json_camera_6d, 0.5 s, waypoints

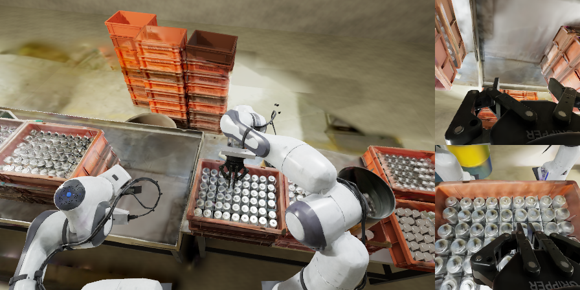R 61 177 932, -12 99 12, -99 -13 8, 14. L -356 170 829, -4 16 99, -100 -1 -4, 88. Camera 1126, 3 -62 -78
{"right": {"position": [0.061, 0.177, 0.932], "rotation": [-0.094, 0.108, -0.990, -0.988, -0.130, 0.079], "gripper": 0.014}, "left": {"position": [-0.356, 0.170, 0.829], "rotation": [-0.005, 0.987, -0.163, -0.999, -0.011, -0.037], "gripper": 0.088}}

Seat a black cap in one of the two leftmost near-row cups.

{"right": {"position": [-0.009, 0.223, 0.920], "rotation": [-0.196, 0.065, -0.978, -0.947, -0.270, 0.172], "gripper": 0.000}, "left": {"position": [-0.356, 0.170, 0.829], "rotation": [-0.005, 0.987, -0.163, -0.999, -0.011, -0.037], "gripper": 0.088}}
